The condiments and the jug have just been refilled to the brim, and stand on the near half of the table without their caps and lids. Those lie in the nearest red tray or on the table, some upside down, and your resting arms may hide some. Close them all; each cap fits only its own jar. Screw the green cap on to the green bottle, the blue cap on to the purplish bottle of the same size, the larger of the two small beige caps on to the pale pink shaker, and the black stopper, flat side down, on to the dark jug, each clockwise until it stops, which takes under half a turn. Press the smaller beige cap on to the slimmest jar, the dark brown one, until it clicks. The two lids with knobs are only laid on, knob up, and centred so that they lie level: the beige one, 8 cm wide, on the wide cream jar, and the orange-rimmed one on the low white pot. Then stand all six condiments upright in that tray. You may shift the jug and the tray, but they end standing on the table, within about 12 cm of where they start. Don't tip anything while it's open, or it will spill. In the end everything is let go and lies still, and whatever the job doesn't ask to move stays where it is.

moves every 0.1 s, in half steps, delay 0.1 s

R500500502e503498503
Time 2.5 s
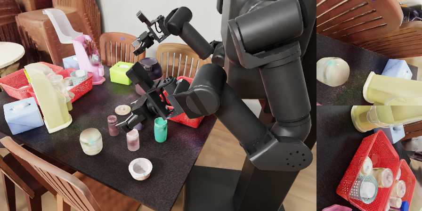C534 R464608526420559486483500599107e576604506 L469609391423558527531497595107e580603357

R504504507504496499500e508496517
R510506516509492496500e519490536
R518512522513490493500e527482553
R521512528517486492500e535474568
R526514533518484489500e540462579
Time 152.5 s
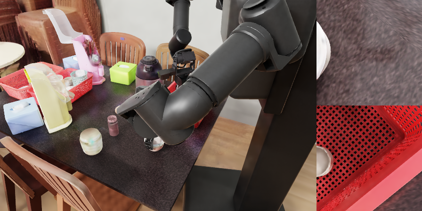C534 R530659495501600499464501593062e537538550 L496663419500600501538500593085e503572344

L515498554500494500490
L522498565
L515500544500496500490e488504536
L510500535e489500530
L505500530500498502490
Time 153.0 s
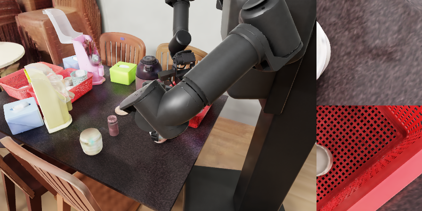C534 R530659495502600500464501593062e536539550 L501664432500600501534499594085e502576353

L505502528
L505502521500498500490
L504500517
L503500512
L500502508e490492511
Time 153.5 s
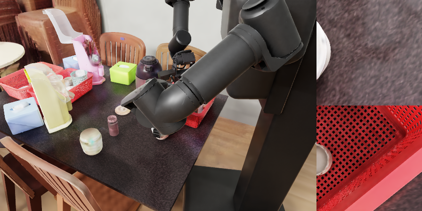C534 R530659495501600500463501593062e536539550 L502664437501600501533499594085e501577358

L498506507e491490513
L495508505
L497510505
L497508505
L499504504500498500514
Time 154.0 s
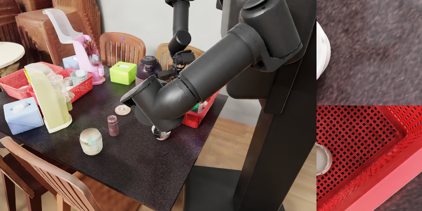C534 R530659495501600500463501593062e536539550 L503667438500600501533499594085e500576360

L499500502500498502512
L498500500500500502509
Le493492504
Le493492504
L497498503
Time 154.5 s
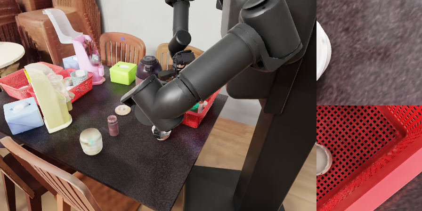C534 R529659495501600500463501593062e536539549 L503667438500600501532499595096e500576360

L499498502
hold
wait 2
R500524500 L496478501502500501500
R500548500 L492456502505502503500
R506556499 L483450504514508513500
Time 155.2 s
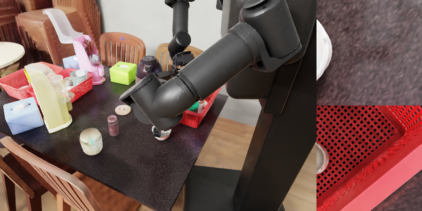C534 R529664495501600499463501593062e535541548 L502663438499600503533498594096e499574358

R506554499 L477456506523516519500
R506532499502498500468 L478460503526518521494
R506512499502498500468 L476462502524516521494
R501502498500500500478 L478462503524516521493
R501502498500500500487 L478462503524518521500
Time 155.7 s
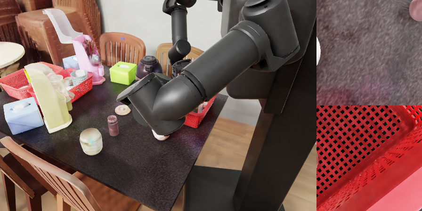C534 R529670495501600500463500593044e532546545 L495652441481595526548485586090e500569347

R501502498500500500487 L478462503524518521495
R501502498500500498488 L478462501524516521500
L478462501526516521495
L478462501526516521500
L476462502524516521495
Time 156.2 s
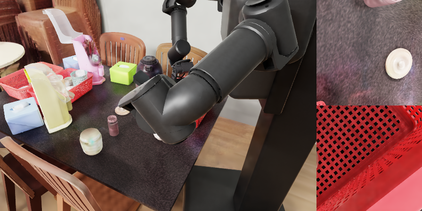C534 R529671495502600500463500593044e532546545 L489641443470580551565478573083e504564336

L478462501524516521500
L476464502524516521495
L478464501524516521500
L476464502524516521495
L477466499523516519500
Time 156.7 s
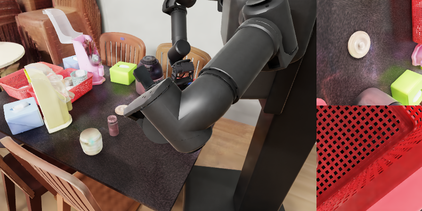C534 R529671495502600500463500593044e532546545 L483630445466559574580478555077e509561327

L477470497523514519495
L475470498524514521500
L477470499522516521495
L475470500522516521500
L475468500524514521495
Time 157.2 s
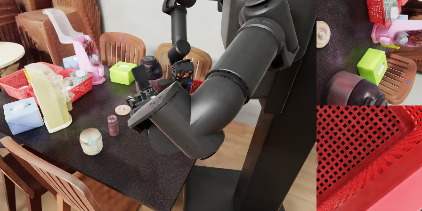C534 R529671495502600500463500593044e532546545 L478619446470533589592484537070e512561324

L473468500523514519500
L478470501521514518495
L478476501518512516500
L484482500515510513500
L490492500508504508500
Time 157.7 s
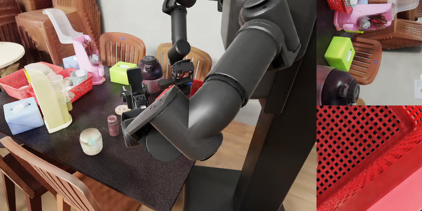C534 R529671495502600500463500593044e532546545 L473611447478511597597493523064e512564326

L492494500506504507500
L492490502508506506500
L490490500508504506500
L494492501506504507500
L494494501505504505500
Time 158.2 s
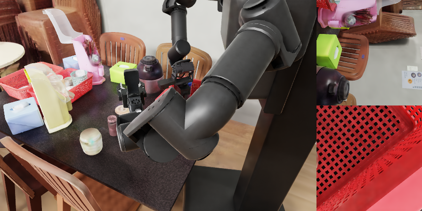C534 R529671495502600500463500593044e532546545 L471608447481504598598497519064e511566328

L492492500505504505500
L492492500505504505500
L496496499
hold
hold
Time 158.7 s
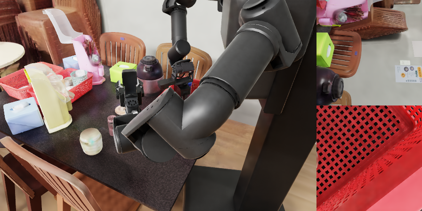C534 R529671495502600500463500593044e533545546 L470606447484500599599500516064e510567330

hold
R502474500498502500490 L500502500
R502446500496502499490 L500504500
R501430498482502494490
R499426496471504493490
R495446503479504497490
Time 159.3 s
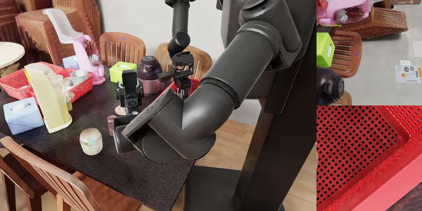C534 R530658494506599488464513592044e539538551 L470607447484500599599500516064e510567330

R487448497476504495490
R485438491469504491490
R483456498481504496490
R469466493481504496490
R462460478471504491490
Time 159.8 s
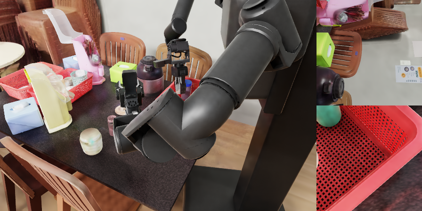C534 R528646491511593466468536588043e548530556 L470607447484500599599500516064e510567330

R460470489481504496490
R457476486483502496490
R453470475473504492490
R455476482481504496490
R459478483480502495490
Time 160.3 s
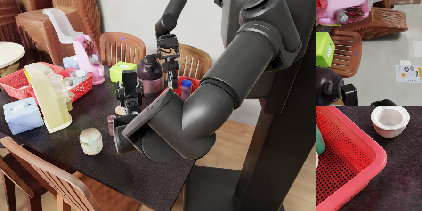C534 R516639487514584447473555579043e545528554 L470607447484500599599500516064e510567330

R452470473471502491490
R454478480480502495490
R458480481480504495490
R454470472471504491490
R458478481480502493490
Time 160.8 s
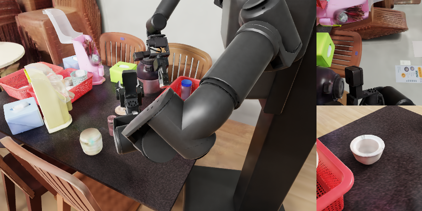C534 R504631480518567428479574563043e537528550 L470607447484500599599500516064e510567330

R458480481480502495490
R450472473471504493490
R460480479478504493490
R460480479480502493490
R453472475473502490490
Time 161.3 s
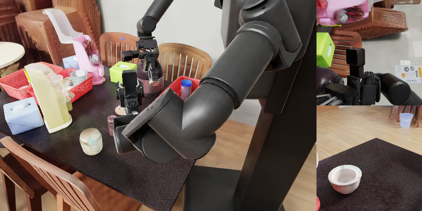C534 R494624474520549415485587547043e529531544 L470607447484500599599500516064e510567330

R457478477480502495490
R460482479480504495490
R450470473471504491490
R460480479478502493490
R460484479480502495490
